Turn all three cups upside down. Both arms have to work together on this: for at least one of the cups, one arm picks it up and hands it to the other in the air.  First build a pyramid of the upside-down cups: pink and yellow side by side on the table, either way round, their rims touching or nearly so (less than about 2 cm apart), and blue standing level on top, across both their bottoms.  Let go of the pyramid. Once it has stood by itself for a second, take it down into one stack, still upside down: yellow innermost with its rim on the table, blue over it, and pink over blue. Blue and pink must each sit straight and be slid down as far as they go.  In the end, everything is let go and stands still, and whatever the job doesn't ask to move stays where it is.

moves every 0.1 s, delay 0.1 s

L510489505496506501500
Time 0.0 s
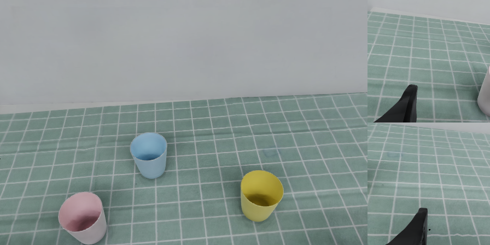C547 R578612290504537593599487500101 L427607289499533594599488506100

L519477509492512501500
L530467517489517503500
L535464523488520503500
L537471525488518504500
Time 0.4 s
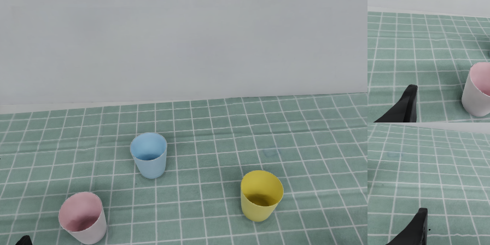C547 R578612290504537593599487500101 L433600292510542590599490494100

L537478524489517504500
L533484522491514503500
L533489522492513504500
L535492522492512504500
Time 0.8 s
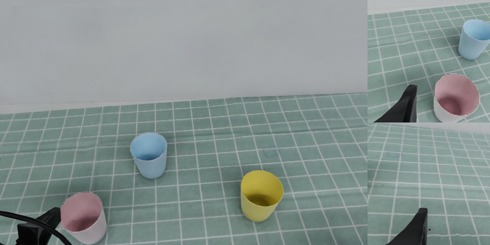C547 R578612290504537593599487500101 L444593300524553581597493476100

L539493522492513504500
L527495516494509503500
L528498515495509503500
L533501515494510503500
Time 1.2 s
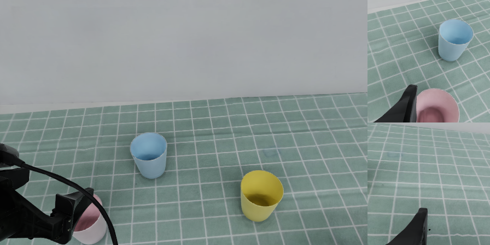C547 R578612290504537593599487500101 L455591307532560574593495464100

L541502517493511504500
L531501513495509503500
L532503511496508503500
L535507510495509504500
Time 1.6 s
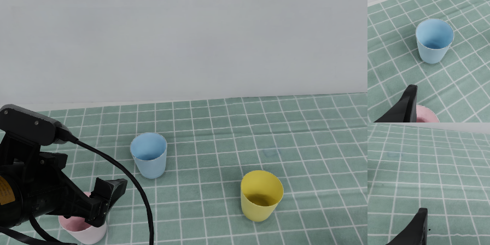C547 R578612290504537593599487500101 L466592312537567565589495455100

L542508512495511504500
L531506509496508503500
L531508507497508504500
L535510506496508504500
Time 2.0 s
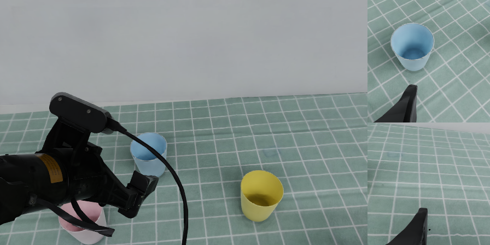C547 R578612290504537593599487500101 L475595315539571559585497447100

L541513506495510505500
L531510505496507503500
L531512503497507503500
L534515501497508504500
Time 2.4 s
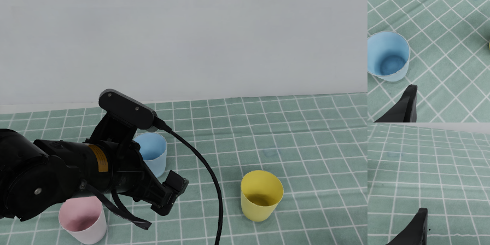C547 R578612290504537593599487500101 L487599317542575551579498439100

L541518501497509505500
L529512500498506503500
L528513499498506503500
L529514498497506503500
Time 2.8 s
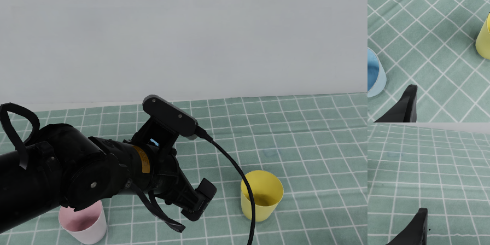C547 R578612290504537593599487500101 L498604318542579545574499432100

L527513498498506503500
L524513497498506503500
L521512497498505503500
L519511497499504503500
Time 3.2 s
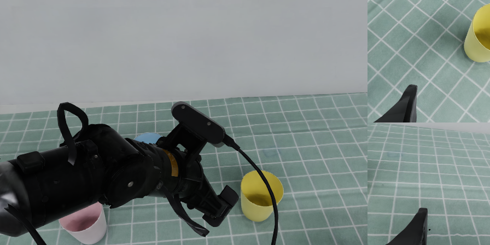C547 R578612290504537593599487500101 L506608317543581540570499428100

L516509497499504502500
L514508497499503502500
L512506498499503501500
L511505497
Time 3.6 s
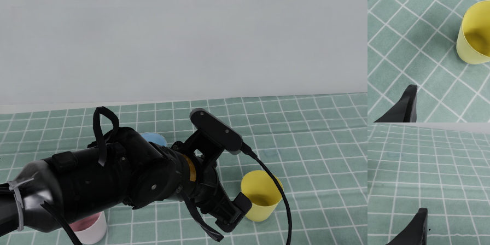C547 R578612290504537593599487500101 L511612317542582538567500426100

L509505497499502501500
L510505497499502501500
L510505498499503501500
L508504498
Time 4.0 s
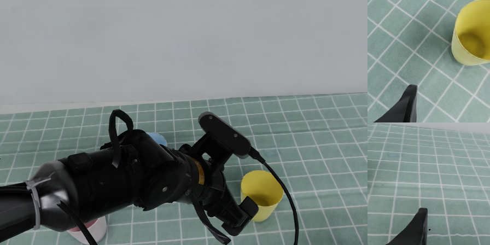C547 R578612290504537593599487500101 L513614316542583536565500424100

L506502498
L505500497
L504500498
L503500498
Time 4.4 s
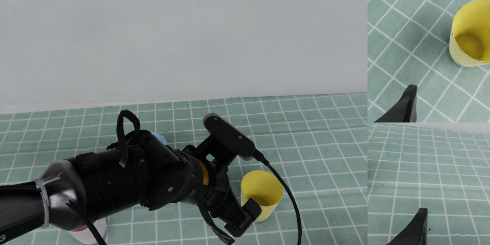C547 R578612290504537593599487500101 L514614316542583536564500423100

L503500498
L503501498
L502500499
L501500499
hold
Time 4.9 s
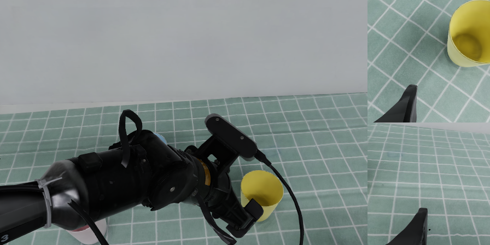C547 R578612290504537593599487500101 L515614316542584535564500423100

hold
hold
L513501504
L525503508501501500500
L533510512
